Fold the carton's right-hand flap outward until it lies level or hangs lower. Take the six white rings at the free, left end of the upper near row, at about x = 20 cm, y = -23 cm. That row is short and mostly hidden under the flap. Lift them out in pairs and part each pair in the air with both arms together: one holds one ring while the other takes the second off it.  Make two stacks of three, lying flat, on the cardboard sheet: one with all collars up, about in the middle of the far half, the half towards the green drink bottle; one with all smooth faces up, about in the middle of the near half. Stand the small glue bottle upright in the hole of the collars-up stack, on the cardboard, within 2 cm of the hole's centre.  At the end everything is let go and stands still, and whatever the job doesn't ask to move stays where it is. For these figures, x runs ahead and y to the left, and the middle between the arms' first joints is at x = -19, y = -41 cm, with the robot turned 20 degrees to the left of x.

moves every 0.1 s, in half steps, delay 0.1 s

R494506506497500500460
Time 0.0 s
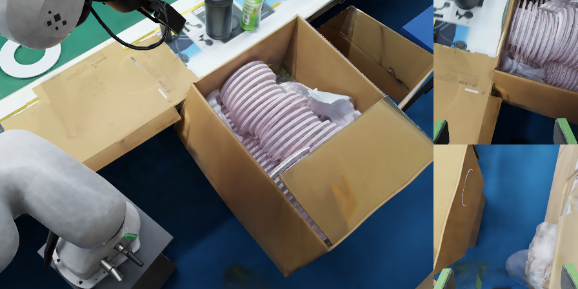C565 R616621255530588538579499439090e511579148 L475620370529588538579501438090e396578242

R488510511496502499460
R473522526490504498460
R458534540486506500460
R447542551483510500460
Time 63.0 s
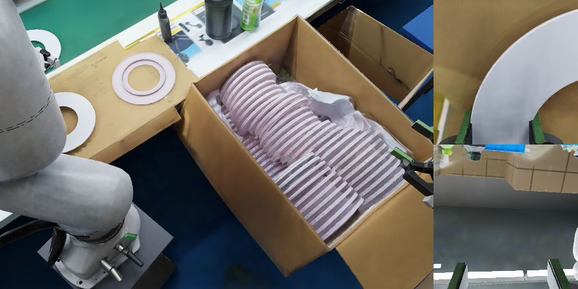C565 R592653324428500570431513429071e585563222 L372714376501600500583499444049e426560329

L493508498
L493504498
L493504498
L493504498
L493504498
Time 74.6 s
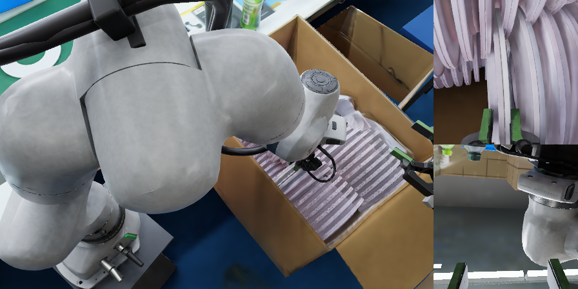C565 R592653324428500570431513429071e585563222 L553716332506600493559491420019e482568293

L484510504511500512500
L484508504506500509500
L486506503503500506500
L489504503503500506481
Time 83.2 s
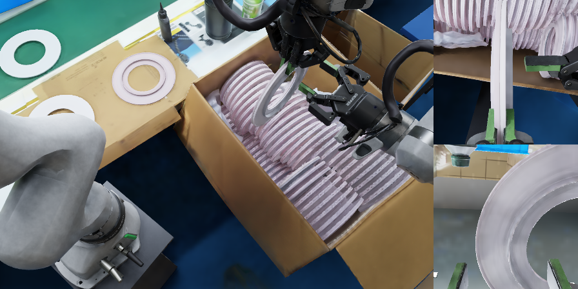C565 R549653364428500570431513429071e576567238 L535638354500600501572500431010e426552307

R477510542
R485510534
R491508525
R497508520
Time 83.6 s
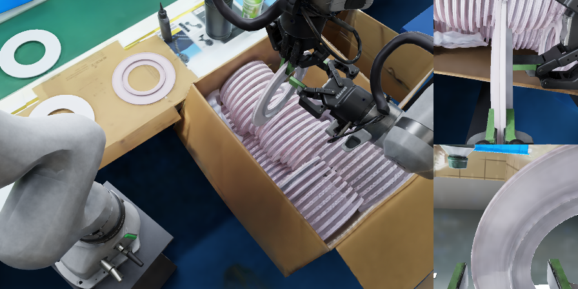C565 R545654368428500569431513429071e575569241 L535638354500600501572500431010e426552307

R497508517
R498508516
R497508514
R497508514
R498508513501500499460
R498506510501500499460
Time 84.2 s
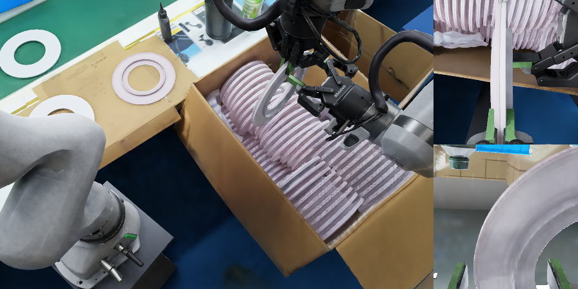C565 R545654370428500570431513429070e575569241 L535638354500600501572500431010e426552307

R501504504500500500460
R503502500500500500460
R504500499500500500460
R504500499500500500460
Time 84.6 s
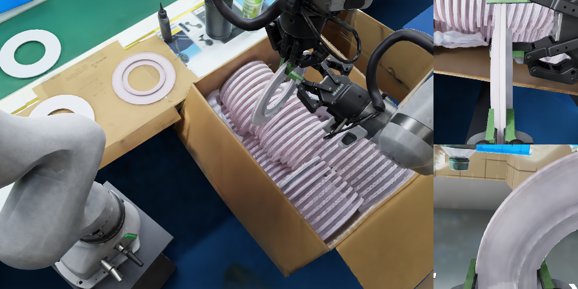C565 R545655371428500570431514429050e575570242 L535638354500600501572500431010e426552307

R504500499500500500460
R504500499
hold
hold
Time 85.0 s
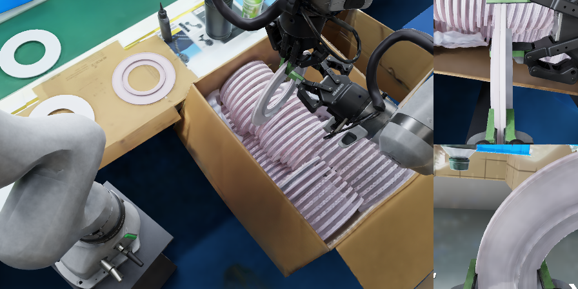C565 R545655371428500569431514429050e575570242 L535638354500600501572500431010e426552307

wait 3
L499500499500502500524
L499500499500502500524
L499500499499502501524
R496498499 L497502500499500501512
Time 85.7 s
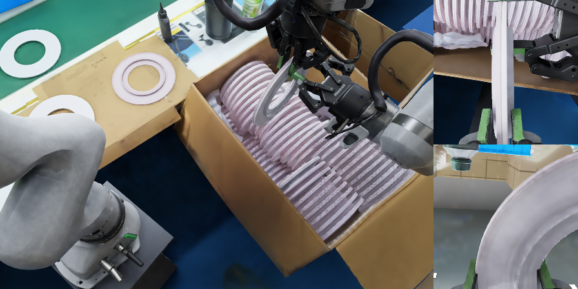C565 R547656371429500570430514430050e575570242 L535638354500600501571500430034e426552307

R486494500 L494504500
R484492498 L496504501
R486492500 L496504501
R490492498 L497504503
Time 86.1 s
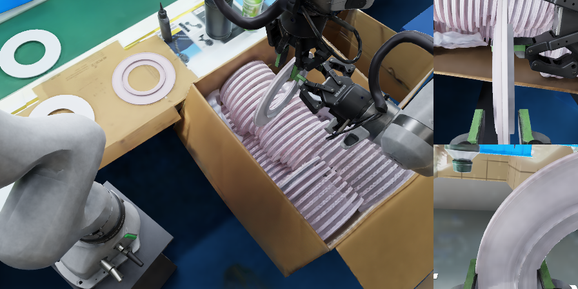C565 R546656371428500570431514429050e576570243 L535638354500600500571500430034e426552307

R496494499 L499502501
R501496499
R504496499
R504496499
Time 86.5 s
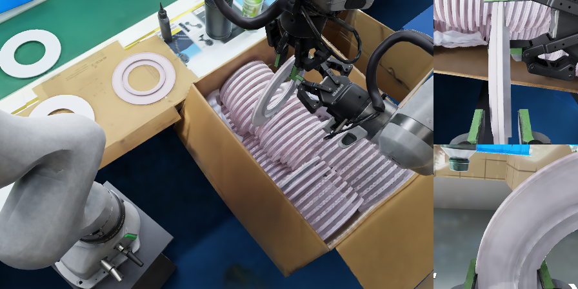C565 R545655371428500569431514429050e575570243 L535638354500600500571500430034e426552307

R503496497
R503498497 L500482500
R503498497 L500464500
L499434504499498499500
L499412504496498496500
L500424503
L488446514485494493500
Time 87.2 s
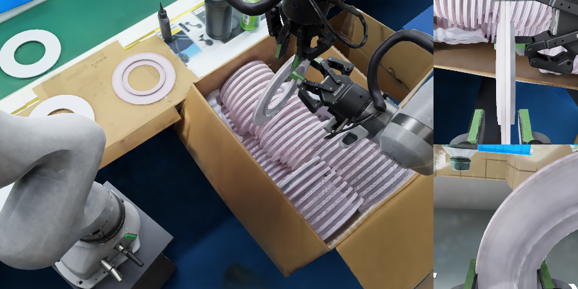C565 R545655371428500570431514429050e575570242 L535631355499600499573499431034e426552307

L477470525473490487500
R497498497503500497490 L465488542463486485500
R496494496507500493490 L459498556458482482500
R494486494517500483490 L468504548458482482491
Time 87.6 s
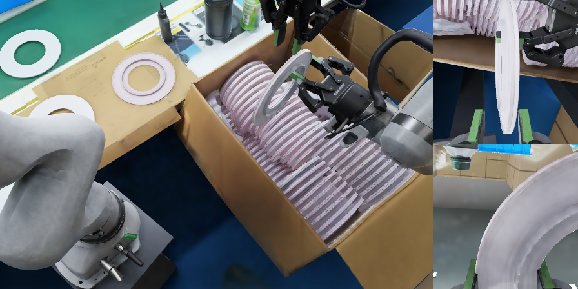C565 R545655371428500570431515429050e575570242 L532626359506599485576486437034e425552308

R493478493526500475490 L480510539458480482491
R492474489532500469490 L497518525461482485492
R490470487535500467490 L510526519461482488500
R489470486536500465490 L515530516461482488500
